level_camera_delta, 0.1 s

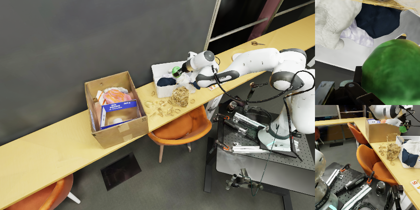R 150 849 933, -44 78 45, -70 2 -72, 73. Camera 1151, 0 81 59, 100 0 0

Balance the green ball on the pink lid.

R547499520498503502459
